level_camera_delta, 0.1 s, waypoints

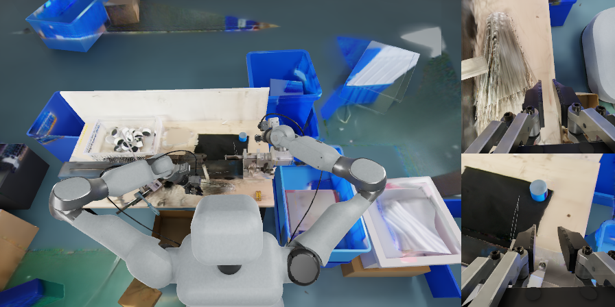R 116 1055 816, -23 80 56, 96 7 29, 27. L -176 1153 551, 43 90 -1, -1 0 -100, 12. Camera 1263, -2 83 56, 100 3 0

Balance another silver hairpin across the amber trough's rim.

R461544529489504495500 L462490497500499500499
